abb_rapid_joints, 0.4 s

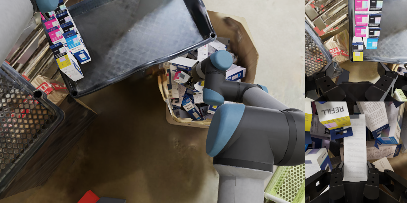R joints -182 3 59 -151 -73 -259, 707 -65 -146, -2 29 -96, -97 22 9, 39. L joints -174 -49 79 -114 -93 -26, 675 440 330, -10 -6 -99, 53 -85 0, 85. Camera 372 62 964, 19 2 -98, 12 -99 0
T_ROB_R: MoveAbsJ [-181.8,3.2,59.1,-150.6,-73.2,-258.6], vmax, fine, tool0;
T_ROB_R: g_MoveTo 39.1;
T_ROB_L: MoveAbsJ [-174.4,-48.9,79.0,-114.0,-92.8,-26.2], vmax, fine, tool0;
T_ROB_L: g_MoveTo 84.8;

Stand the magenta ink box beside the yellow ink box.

T_ROB_R: MoveAbsJ [-183.3,0.5,63.0,-152.2,-64.4,-259.1], vmax, fine, tool0;
T_ROB_R: g_MoveTo 20.0;
T_ROB_L: g_MoveTo 85.0;
